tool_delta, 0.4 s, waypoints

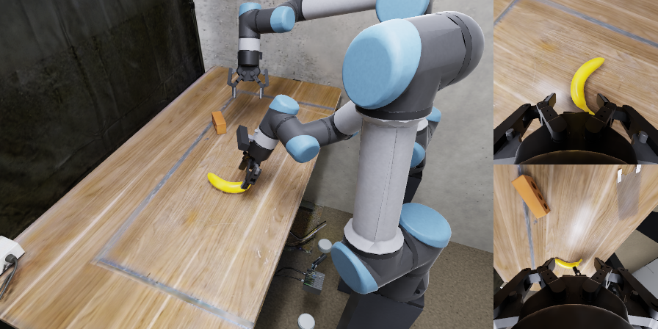R 4 583 1049, -3 91 -42, 100 -1 -8, 85. L -13 724 776, -42 91 -4, -9 0 100, 85. Camera 790, 0 65 76, 100 0 0

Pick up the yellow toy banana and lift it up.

R500500500500500500501 L501500522499500502490
